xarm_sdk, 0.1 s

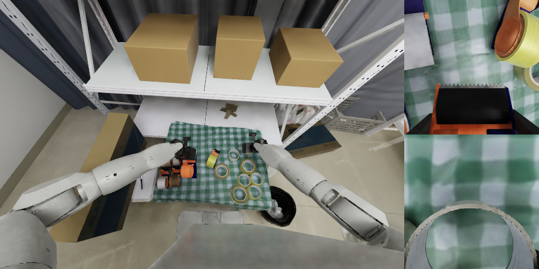R 578 -278 99, 34 0 -94, 0 -100 0, 81. L 469 136 211, 14 -27 -95, -10 -96 26, 57. Base. Camera 161 60 1007, 51 1 -86, 0 -100 -1
right.set_servo_cartesian([577.9, -277.6, 98.8, -179.8, -20.0, -0.1])
right.set_gripper_position(765)
left.set_servo_cartesian([469.0, 136.2, 211.2, 165.0, -9.3, -3.6])
left.set_gripper_position(534)
base.move(0.0, 0.0, 0.0)

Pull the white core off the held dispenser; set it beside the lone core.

right.set_servo_cartesian([580.6, -280.6, 79.8, -180.0, -20.2, -0.4])
right.set_gripper_position(703)
left.set_servo_cartesian([469.0, 136.2, 211.2, 164.9, -9.4, -3.5])
left.set_gripper_position(378)
base.move(0.0, 0.1, 0.0)
